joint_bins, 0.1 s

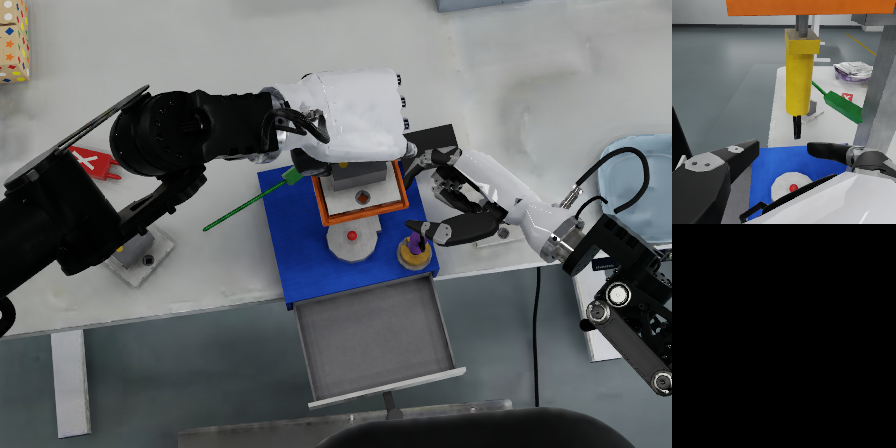R joints 26 -25 41 79 -72 1 9, 408 -56 190, -11 98 -18, 99 11 -1, 34, tips -15 117 192, -16 177 201, -26 128 150, -48 134 144, -69 139 137. L joints -91 24 -10 -78 117 -21 -31, 417 -1 304, -19 -5 -98, 18 -98 2, 51, tips 57 120 194, 59 192 202, 60 136 146, 80 139 136, 101 145 128. Camera 95 35 1181, 29 -1 -96, -5 -100 0

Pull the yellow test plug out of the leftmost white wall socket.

130 130 128 125 128 130 129 104 128 128 128 128 128 128 128 128 128 128 128 128 128 128 128 128 128 128 128 128 128 128 90 128 128 128 128 128 128 128 128 128 128 128 128 128 128 128
